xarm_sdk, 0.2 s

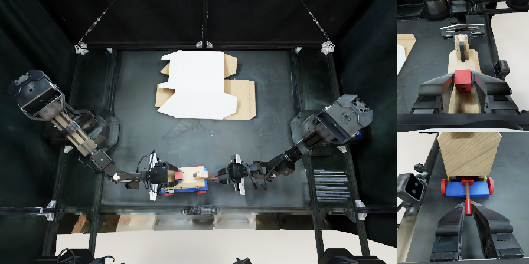R -197 -40 42, -6 89 -46, 100 7 -1, 10. L -203 90 157, 7 -85 -52, -100 -3 -8, 22. Camera -315 26 1022, 30 0 -95, 0 -100 0
right.set_servo_cartesian([-197.4, -40.4, 42.2, -179.3, -62.7, 93.3])
right.set_gripper_position(130)
left.set_servo_cartesian([-203.0, 90.5, 157.0, -171.7, -58.3, -95.1])
left.set_gripper_position(299)

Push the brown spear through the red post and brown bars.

right.set_servo_cartesian([-200.2, -17.0, 46.3, -178.7, -63.0, 92.8])
right.set_gripper_position(0)
left.set_servo_cartesian([-205.7, 94.3, 141.6, -170.9, -56.4, -96.3])
left.set_gripper_position(0)
